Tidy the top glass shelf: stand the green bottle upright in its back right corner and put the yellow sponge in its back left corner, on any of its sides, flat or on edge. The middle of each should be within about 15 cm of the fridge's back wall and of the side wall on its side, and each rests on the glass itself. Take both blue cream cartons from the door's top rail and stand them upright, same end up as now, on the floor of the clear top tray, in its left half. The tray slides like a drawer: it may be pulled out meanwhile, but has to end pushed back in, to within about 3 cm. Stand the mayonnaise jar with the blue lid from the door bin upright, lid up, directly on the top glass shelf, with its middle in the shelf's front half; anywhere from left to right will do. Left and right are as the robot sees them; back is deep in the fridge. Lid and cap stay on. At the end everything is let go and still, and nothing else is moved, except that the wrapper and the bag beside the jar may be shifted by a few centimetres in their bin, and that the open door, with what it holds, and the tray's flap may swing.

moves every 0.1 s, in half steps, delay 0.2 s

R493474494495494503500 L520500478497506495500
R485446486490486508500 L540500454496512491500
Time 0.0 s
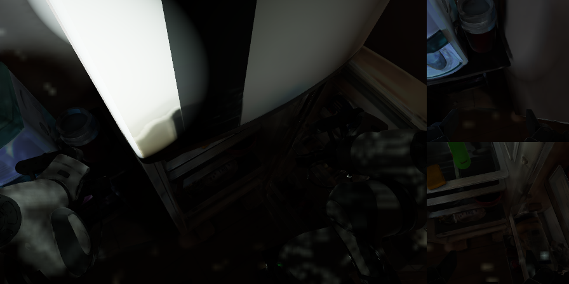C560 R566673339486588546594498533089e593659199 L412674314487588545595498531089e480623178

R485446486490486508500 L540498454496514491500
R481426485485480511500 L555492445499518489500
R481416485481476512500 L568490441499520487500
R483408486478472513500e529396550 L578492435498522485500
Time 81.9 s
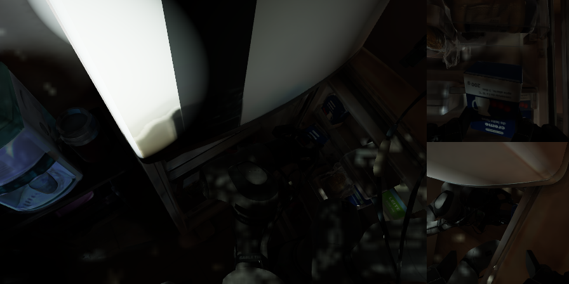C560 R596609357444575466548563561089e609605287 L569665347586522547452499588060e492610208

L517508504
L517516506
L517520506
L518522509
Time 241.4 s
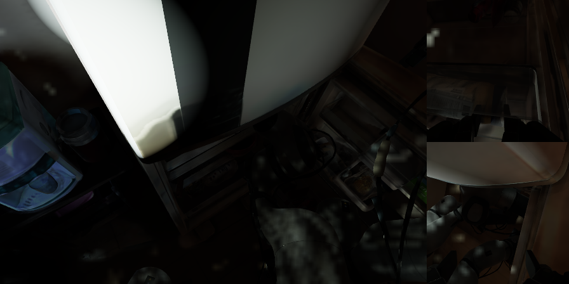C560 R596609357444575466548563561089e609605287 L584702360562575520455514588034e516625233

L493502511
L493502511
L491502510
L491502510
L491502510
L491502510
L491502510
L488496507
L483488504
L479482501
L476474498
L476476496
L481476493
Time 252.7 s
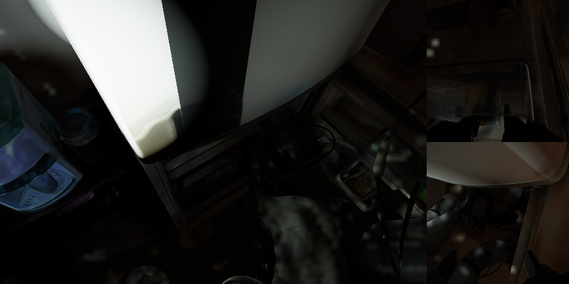C560 R596609357444575466548563561089e609605287 L585703363563576515464511593034e517626239

L495502503495498511500
L493502504496498509500
L493502504498498508500
L493502504498498508500
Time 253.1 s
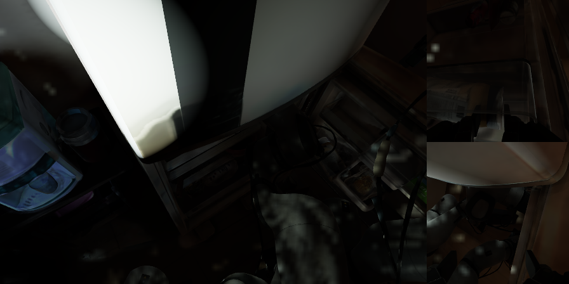C560 R596609357444575466548563561089e609605287 L586703362561578513464512593034e517626240

L493502504498498508500
L493502504499498506500
L495500505
L495500505
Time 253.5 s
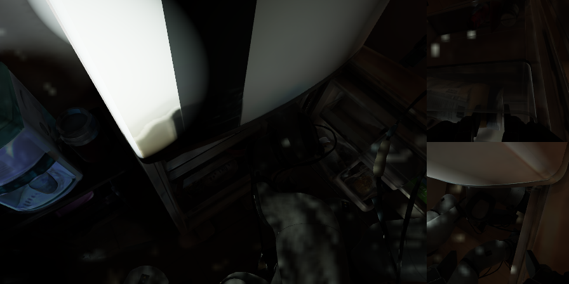C560 R596609357444575466548563561089e609605287 L586703362559580512464513592034e518627240

L495500505
L495500503
hold
hold
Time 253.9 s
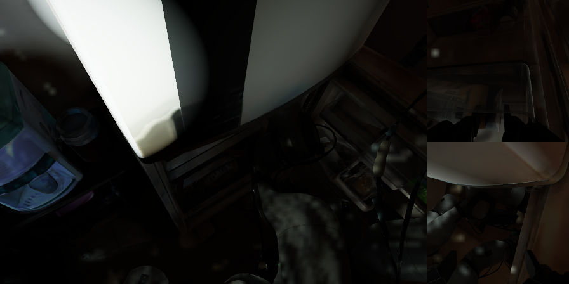C560 R596609357444575466548563561089e609605287 L585703363558581512463513592034e518628240

hold
L498498500500500498466
L500498500500500498466
L500498500500500498469
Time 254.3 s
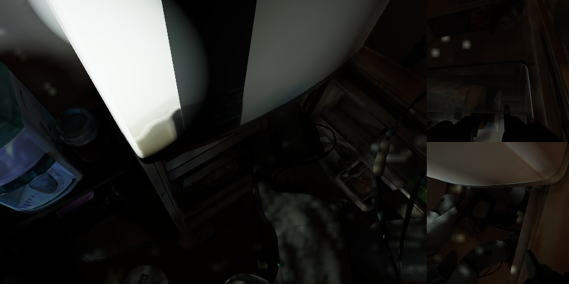C560 R596609357444575466548563561089e609605287 L585703363558581512463513592033e519628240

L498500501502498499472
L498500501502498499472
L500500502502498499472
L500500502
L500500502
L498500501
L498500501
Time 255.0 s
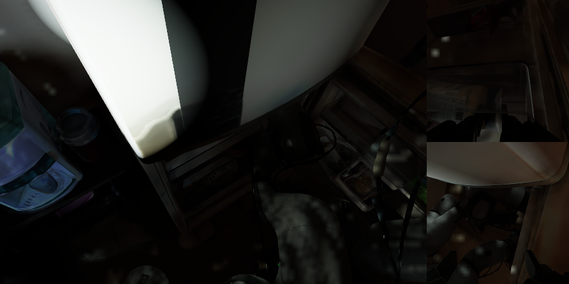C560 R596609357444575466548563561089e609605287 L585703363558581512463512592028e519628240

L498500501
L498500501
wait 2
L494496499501496496490
L491492496503494495490
L489488493504490493490
L485486492504490491490
L482482491504490491490
L482480491503490488490
